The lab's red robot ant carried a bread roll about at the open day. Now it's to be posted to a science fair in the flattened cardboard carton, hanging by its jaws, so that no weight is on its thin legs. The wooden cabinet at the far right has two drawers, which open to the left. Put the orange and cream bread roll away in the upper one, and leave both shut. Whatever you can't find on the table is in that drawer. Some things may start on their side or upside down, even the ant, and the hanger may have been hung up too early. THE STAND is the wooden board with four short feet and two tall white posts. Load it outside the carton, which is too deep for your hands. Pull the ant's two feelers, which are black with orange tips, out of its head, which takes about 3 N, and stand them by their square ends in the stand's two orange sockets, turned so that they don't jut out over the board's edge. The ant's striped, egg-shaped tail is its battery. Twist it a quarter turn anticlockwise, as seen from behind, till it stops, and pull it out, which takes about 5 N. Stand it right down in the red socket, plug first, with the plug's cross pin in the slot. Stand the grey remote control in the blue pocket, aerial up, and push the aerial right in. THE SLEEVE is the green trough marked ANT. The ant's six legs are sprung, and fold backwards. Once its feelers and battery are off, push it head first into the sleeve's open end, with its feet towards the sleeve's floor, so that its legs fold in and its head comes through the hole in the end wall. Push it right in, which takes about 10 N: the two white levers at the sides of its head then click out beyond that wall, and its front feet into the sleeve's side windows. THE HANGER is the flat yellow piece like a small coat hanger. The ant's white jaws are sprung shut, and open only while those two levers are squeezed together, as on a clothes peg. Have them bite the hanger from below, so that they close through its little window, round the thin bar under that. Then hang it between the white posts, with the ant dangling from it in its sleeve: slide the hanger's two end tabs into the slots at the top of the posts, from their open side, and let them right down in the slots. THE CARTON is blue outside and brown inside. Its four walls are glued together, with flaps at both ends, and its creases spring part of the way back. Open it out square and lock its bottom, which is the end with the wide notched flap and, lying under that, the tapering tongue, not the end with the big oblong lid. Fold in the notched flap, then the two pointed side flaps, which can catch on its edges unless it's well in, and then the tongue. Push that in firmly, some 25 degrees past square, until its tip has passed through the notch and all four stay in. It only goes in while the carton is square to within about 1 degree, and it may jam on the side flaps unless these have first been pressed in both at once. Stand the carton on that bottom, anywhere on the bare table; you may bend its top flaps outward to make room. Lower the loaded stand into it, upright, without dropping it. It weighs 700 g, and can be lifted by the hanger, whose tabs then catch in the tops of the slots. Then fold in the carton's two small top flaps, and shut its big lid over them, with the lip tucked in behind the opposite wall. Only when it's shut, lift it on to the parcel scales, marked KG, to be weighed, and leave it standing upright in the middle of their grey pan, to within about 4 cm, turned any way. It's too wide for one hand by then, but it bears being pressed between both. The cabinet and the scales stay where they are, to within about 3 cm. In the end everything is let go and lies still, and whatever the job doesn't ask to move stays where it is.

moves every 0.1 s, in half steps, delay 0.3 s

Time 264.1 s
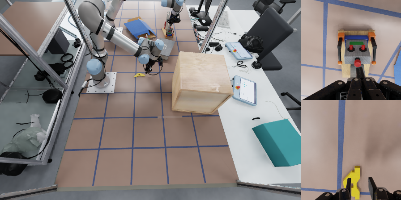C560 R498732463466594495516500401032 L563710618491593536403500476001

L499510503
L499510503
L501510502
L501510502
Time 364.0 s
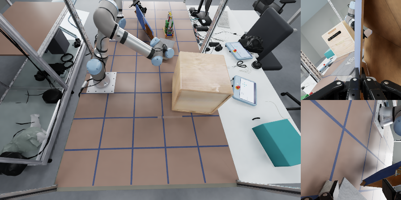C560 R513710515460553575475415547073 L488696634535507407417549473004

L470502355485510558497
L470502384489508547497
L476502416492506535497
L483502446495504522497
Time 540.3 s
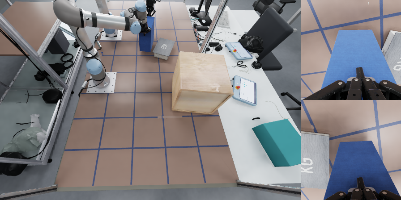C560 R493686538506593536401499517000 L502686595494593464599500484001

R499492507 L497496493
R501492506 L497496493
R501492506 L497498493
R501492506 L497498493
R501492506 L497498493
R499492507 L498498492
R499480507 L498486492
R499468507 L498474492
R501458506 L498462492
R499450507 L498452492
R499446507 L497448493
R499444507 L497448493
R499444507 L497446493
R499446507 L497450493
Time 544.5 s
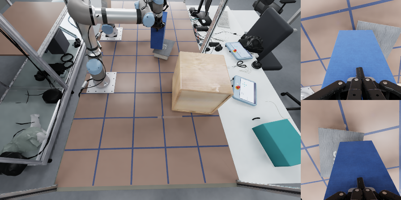C560 R523670528506593536401500517000 L532669585494593464599500484001

R547496491 L545496474
R547496491 L545496474
R544496490 L544498475
R533496495 L532498478
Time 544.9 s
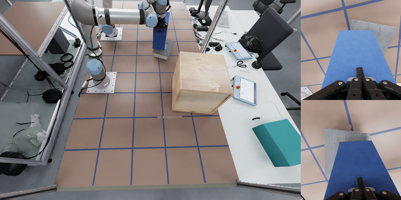C560 R528670526506593536401500517000 L537669584494593464599500484001

R527502496 L526504481
R523506498 L523508483
R522512499 L521512484
R522514499 L521514484
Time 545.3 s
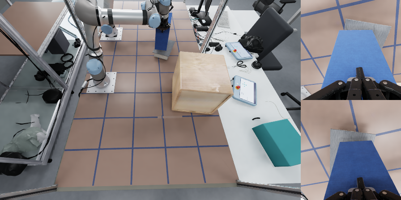C560 R533670525506593536401500517000 L543669582494593464599500484001

R522514499 L521516484
R520512500 L519514484
R518510500 L517514485
R518510500 L515512484
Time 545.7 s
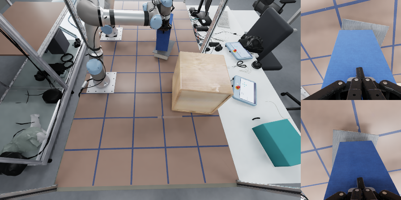C560 R536671524506593536401500517000 L545671581494593464599500484001

R516508501 L513510485
R512506503 L509506487
R509506505 L506506489
R504506505 L504508489
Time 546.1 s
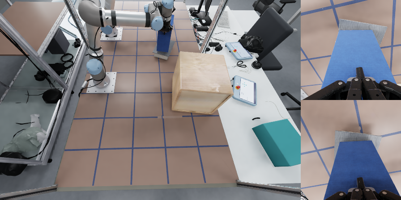C560 R538673523506593536401500517000 L547673580494593464599500484001

R503506505 L502508490
R501508506 L499510489
R499508507 L498510490
R499508507 L498510490
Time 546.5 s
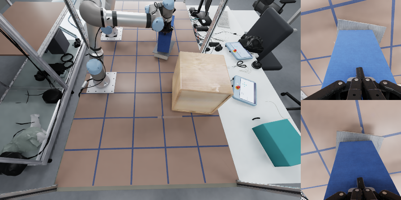C560 R540674523506593536401500517000 L549674580494593464599500484001

R499508507 L498508490
R499508507 L498508490
R499508507 L498508490
R499506507 L498506490
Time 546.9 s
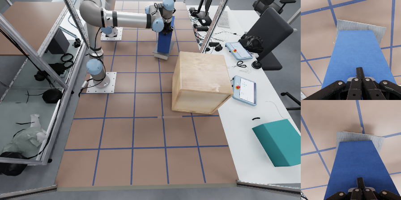C560 R540675523506593536401500517000 L549675580494593464599500484001

R499506507 L498506490
R499506507 L498506490
R499506507 L498508490
R499506507 L498508490
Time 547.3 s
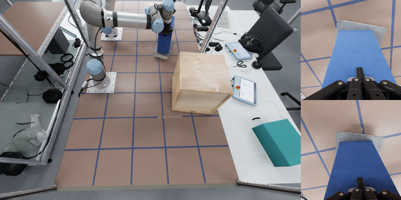C560 R540676523506593536401500517000 L549676580494593464599500484001

R499506507 L498508490
R498506505 L498508490
R498504505 L498506490
R498504505 L498504490
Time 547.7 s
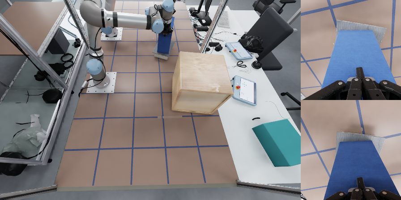C560 R540677523506593536401500517000 L549677580494593464599500484001

R498502505 L498502490
R499500507 L498500490
R499500507 L498500490
R499500507 L498500490
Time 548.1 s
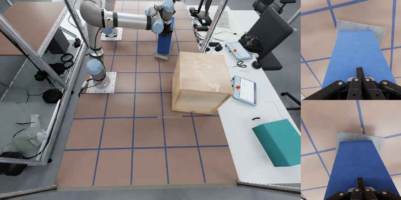C560 R540678523506593536401500517000 L549678580494593464599500484001

R498500505 L498500490
R498500505 L498500490
R498500505 L498500490
R498500505 L498500490
R498500505 L498500490
R498498505 L498500490
R498498505 L498500490
R496498497 L499500498
R495498489 L501500506
R493498481 L501498515
R493496475 L503498525
R494486469 L505486529
R495476471 L506476531
R494468474 L506466526
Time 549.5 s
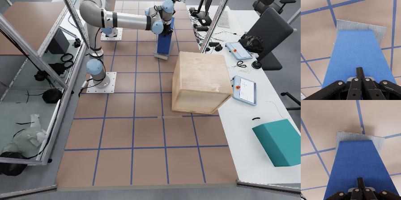C560 R539678522506593537401500516000 L549678580494593463599500484001

R495460476 L506462526
R496456478 L505458524
R497458479 L504462522
R497456479 L503460521
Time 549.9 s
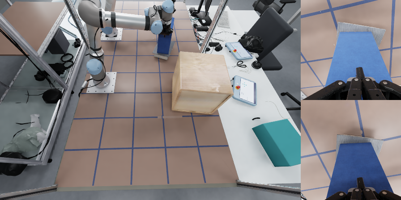C560 R539676519506593537401500516000 L549675583494593463599500484001

R496456482 L503458521
R496454482 L502456519
R496452482 L502454519
R496452482 L502454519
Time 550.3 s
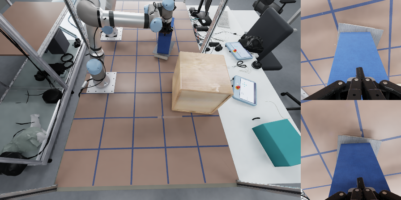C560 R538671516506593537401500516000 L550670586494593463599500484001

R496450482 L503454521
R496452482 L504456518
R498462486 L503466516
R498474490 L502478510
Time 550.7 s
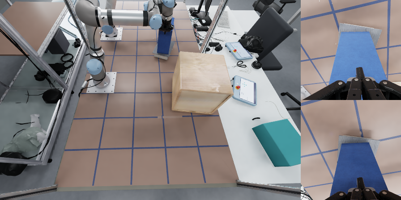C560 R538666514506593537401500516000 L550665587494593463599500484001

R499484494 L502488508
R498492496 L501494506
R499494498 L500498504
R499496498
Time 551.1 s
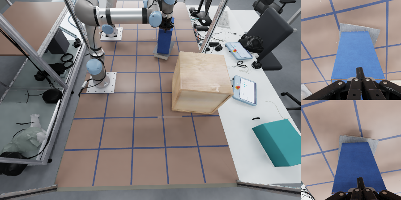C560 R538661513506593537401500516000 L550661589494593463599500484001

hold
hold
hold
hold
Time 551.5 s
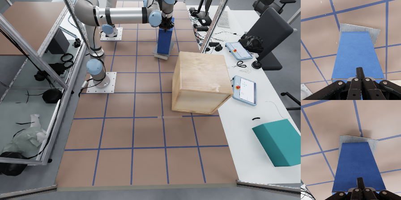C560 R538661512506593537401500516000 L550660589494593463599500483001

hold
hold
hold
hold
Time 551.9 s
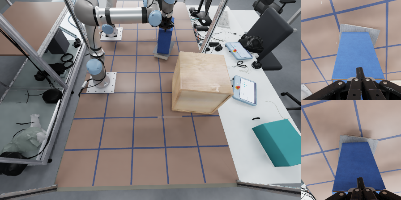C560 R538660512506593537401500516000 L550660590494593463599500483001

hold
hold
hold
hold
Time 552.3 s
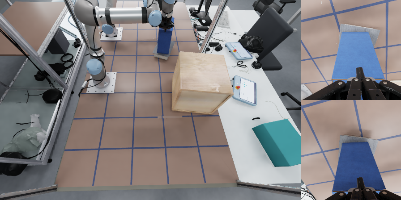C560 R538660512506593537401500516000 L550660590494593463599500483001

hold
hold
hold
hold
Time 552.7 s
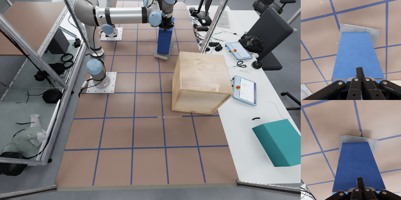C560 R538660512506593537401500516000 L550660590494593463599500483001

done
